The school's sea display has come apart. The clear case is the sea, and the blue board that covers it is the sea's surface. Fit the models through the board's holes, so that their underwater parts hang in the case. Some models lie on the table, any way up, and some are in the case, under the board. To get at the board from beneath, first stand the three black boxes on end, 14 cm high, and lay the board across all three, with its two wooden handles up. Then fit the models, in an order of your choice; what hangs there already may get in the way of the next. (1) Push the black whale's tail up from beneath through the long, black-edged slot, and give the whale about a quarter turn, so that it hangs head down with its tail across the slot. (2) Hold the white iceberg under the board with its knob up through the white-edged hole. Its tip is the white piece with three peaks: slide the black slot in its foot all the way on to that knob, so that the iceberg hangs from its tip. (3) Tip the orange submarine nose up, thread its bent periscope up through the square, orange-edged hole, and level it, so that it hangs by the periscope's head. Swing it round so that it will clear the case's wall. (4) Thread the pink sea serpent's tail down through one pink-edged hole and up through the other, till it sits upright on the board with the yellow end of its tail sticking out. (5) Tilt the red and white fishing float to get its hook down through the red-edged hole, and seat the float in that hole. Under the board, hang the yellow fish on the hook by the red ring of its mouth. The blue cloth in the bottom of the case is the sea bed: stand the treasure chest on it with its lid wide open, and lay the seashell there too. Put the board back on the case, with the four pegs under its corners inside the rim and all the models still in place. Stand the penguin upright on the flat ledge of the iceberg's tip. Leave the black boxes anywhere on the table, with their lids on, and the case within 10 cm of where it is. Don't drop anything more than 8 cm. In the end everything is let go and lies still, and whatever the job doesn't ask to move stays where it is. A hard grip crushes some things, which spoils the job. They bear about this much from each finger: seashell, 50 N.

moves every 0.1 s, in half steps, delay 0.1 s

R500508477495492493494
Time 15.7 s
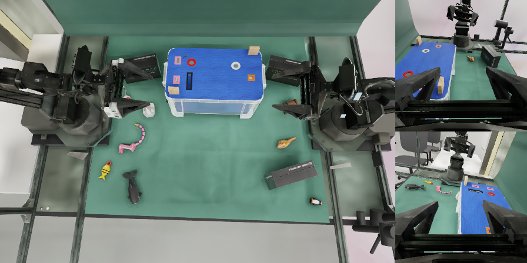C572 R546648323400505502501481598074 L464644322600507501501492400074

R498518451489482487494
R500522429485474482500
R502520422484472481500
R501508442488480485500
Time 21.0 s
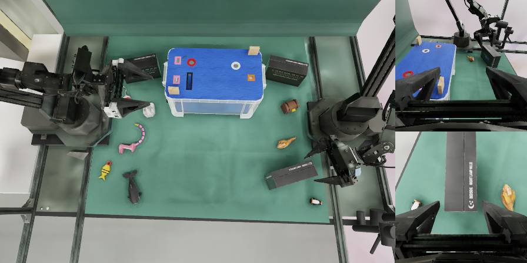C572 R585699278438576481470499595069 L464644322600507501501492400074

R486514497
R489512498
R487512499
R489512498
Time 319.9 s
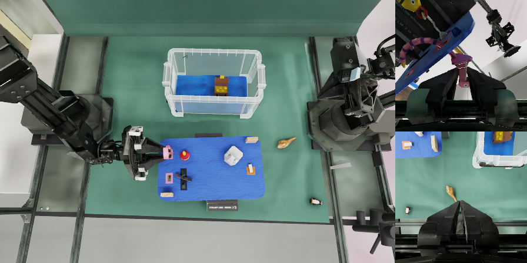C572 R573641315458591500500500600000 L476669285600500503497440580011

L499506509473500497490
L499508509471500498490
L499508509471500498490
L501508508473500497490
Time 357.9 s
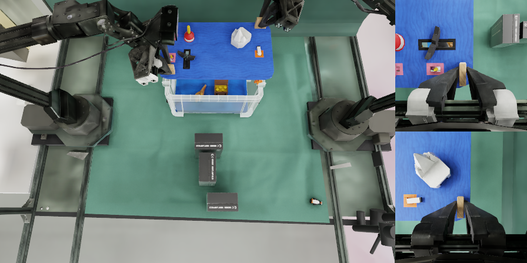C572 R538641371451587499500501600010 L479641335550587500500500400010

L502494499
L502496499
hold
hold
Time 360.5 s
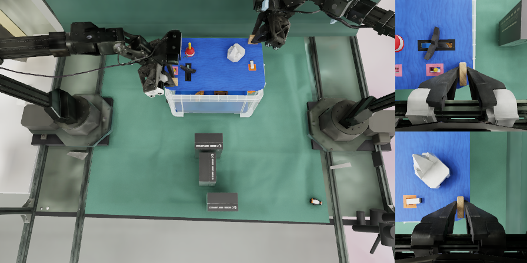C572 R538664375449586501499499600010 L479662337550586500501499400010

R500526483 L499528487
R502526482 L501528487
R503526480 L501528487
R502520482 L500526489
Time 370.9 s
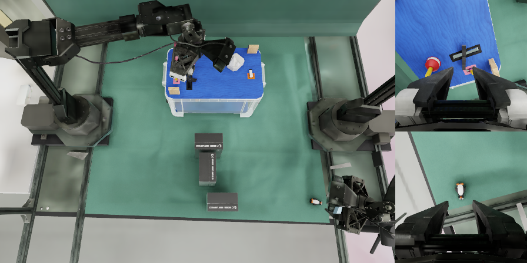C572 R598701253473596507527501596040 L489663347500600500465500406030

R508508505
R501506508
R497504510
R495504510
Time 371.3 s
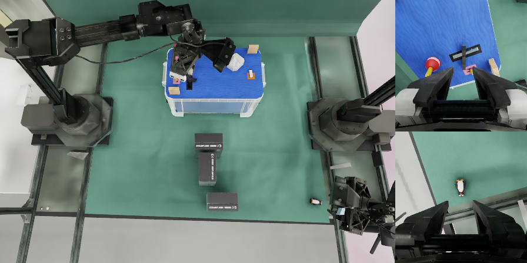C572 R599701253473596507527501596040 L489663347500600500465500406030

R495504510
R497506508
R498504507
R499502503
hold
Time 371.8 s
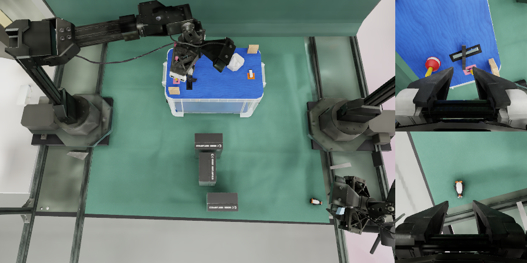C572 R599701253472596508526500596040 L489663347500600500465500406030

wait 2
L499518498500500500493
L499534498499500498493
L497538497500502500495
L494536496
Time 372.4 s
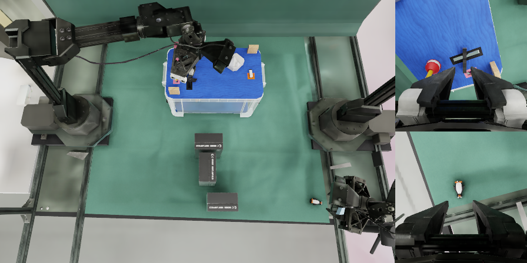C572 R599701253472596508526500597040 L490666347502600500465501406023

L494532496
L495530498
L495528498
L495528498
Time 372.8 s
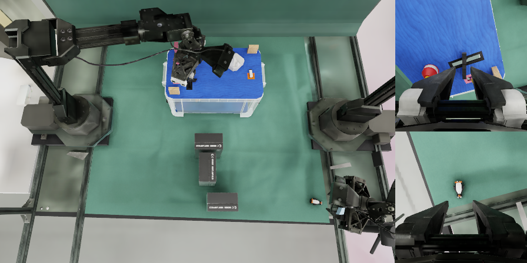C572 R599701253472596508526500597040 L490669347502600501465501406023

L495528498
L495528498
L493528498
L493522498
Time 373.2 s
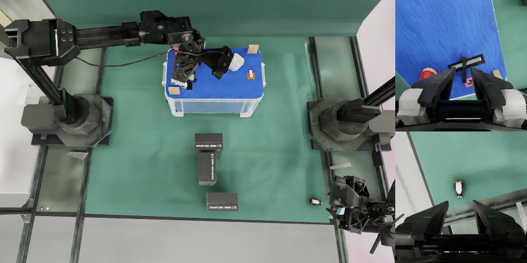C572 R599701253472596508526500597040 L490672346503600501465502406023

L495518498
L496516500
L496516500
L496516500
L493516498
L496514500
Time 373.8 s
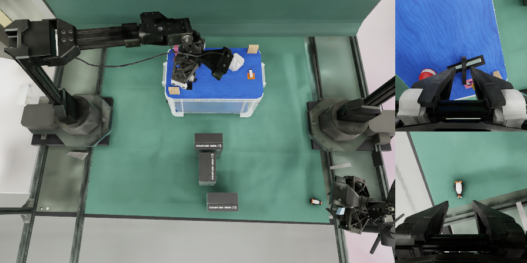C572 R599701253472596508526500597040 L490672346502600501465501406023

L497510499
L498508501
L498506501
hold
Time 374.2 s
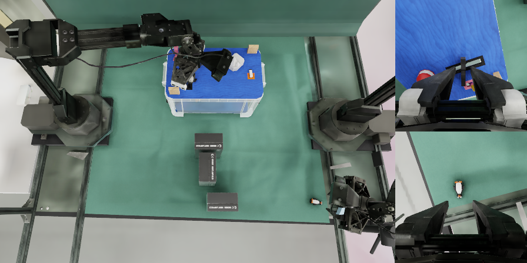C572 R599701253472596508526500597040 L489674346501600500465501406023

hold
L500500500500500500477
L500500500500500500477
L500500500500500500491
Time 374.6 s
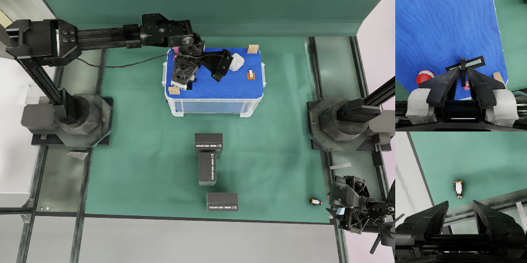C572 R599701253472596508526500597040 L489674346501600500465501407007

L500500500500500500495
L500500500500500500495
L500498500500500500495
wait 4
L501500497500488500495
L502500495500474500495
L502500495498464501495
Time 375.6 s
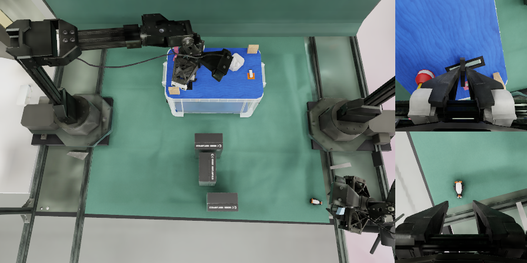C572 R599701253472596508526500597040 L489674346501600500471501404007

L501500497498460501495
L502498499499458498495
L502500499499460498495
L503500501500474500495
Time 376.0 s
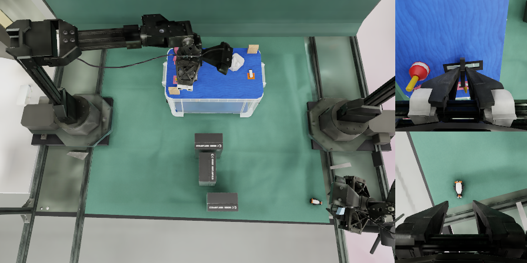C572 R599701253472596508526500597040 L489674346501600500496500400007

L501498502500488500495
hold
hold
hold
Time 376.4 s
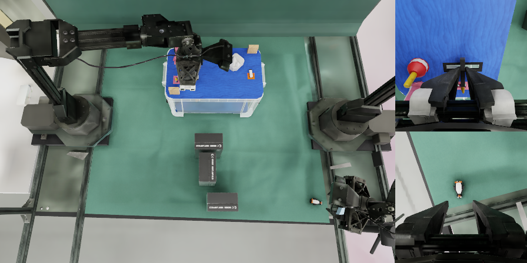C572 R599701253472596508526500597040 L489674345501600500500500400007

R492520501499494503500
R487540501500490504500
R490538502501490502500
R489536504501494502500
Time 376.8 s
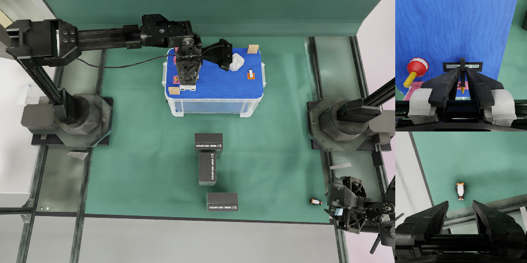C572 R598705253470595505522501598040 L489674345500600500501500400007

R488536507
R488536507503496501500
R490526506
R492522507
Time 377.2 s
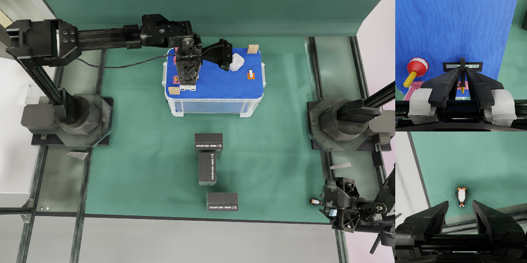C572 R597710253470595505519501598040 L489674345500600500501500400007

R492520507
R492520507
R493522509
R493522509
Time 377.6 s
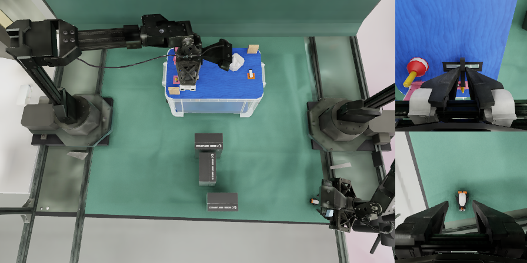C572 R596713253470595505519501598040 L489674345500600500501500400007

R492520507
R495514508
R497508508
R497506510
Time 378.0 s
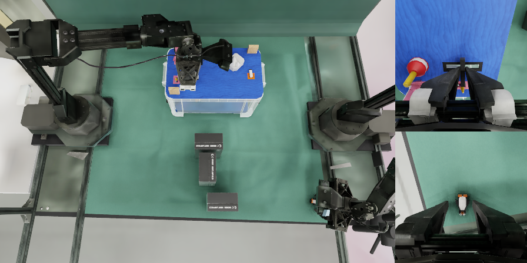C572 R595715253470595505519501598040 L489674345500600500501500400007

R498504507
R498504507
R498504507
R498504507
R498502505
hold
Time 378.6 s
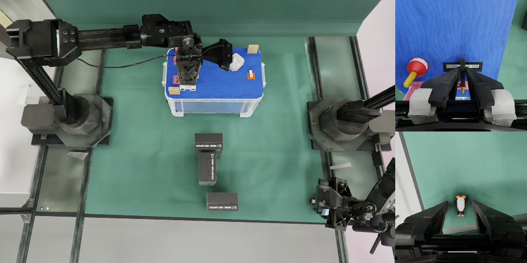C572 R595715254470595506519500598040 L489674345500600500501500400007

hold
R500500500500500500460
R499500498500500500460
R500500500500500500475
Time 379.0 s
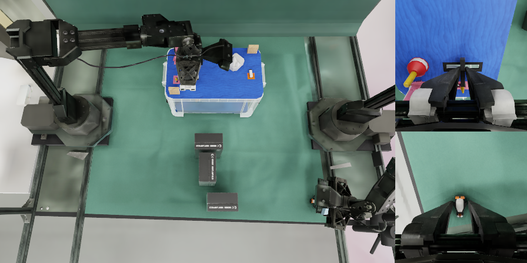C572 R595716254470595506519500598023 L489674345500600500501500400007

R499500498500500500478
R499500498500500500479
R499500498500500500479
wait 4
R499476498 L503500501499500498514
R499452498 L502502499499500498512
R485430495493510498490 L500476500500502500508
